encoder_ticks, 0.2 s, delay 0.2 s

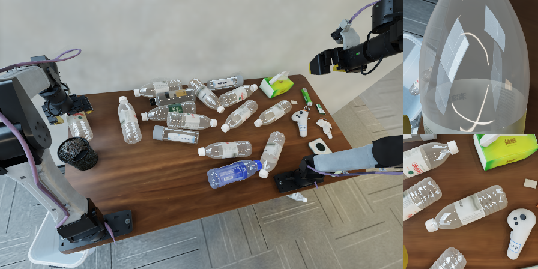R joints -13 77 98 -83 -7 -11, 276 -408 322, 48 1 -88, 0 -100 -1, 94. L joints 9 117 85 -48 -1 -9, 413 438 48, 16 5 -99, 32 -95 0, 84. Camera -69 145 687, 43 -23 -87, -24 -96 13
1900,2925,3166,1102,1972,1925,94,2155,3383,3013,1502,2034,1948,84

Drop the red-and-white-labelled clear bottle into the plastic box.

1900,2925,3166,1102,1972,1925,94,2155,3399,2987,1524,2035,1953,84
